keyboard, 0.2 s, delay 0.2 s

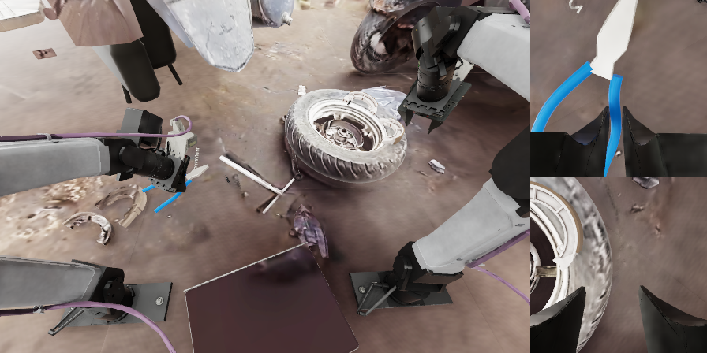R 402 347 442, 54 79 28, 64 -17 -75, 50. L -226 503 348, 27 85 45, 89 -3 -46, 12. Camera 551, 1 79 61, 100 -2 0

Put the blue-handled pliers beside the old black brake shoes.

L> a8 r2 s18 q3 x12
